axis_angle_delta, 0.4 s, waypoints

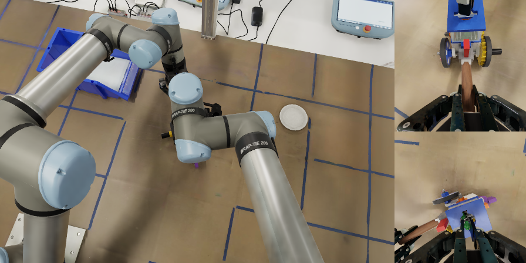R 507 -41 155, 0 -1 -100, -99 -10 0, 14. L 642 22 99, -38 -20 -90, -42 91 -3, 23. Camera 256 -122 972, 30 7 -95, 22 -98 0

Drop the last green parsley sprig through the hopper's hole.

right position: -0.1 0.0 0.0; rotation: -0.37 -0.64 -0.68 0.1; gripper: 3.0
left position: 0.0 0.0 0.0; gripper: 0.0
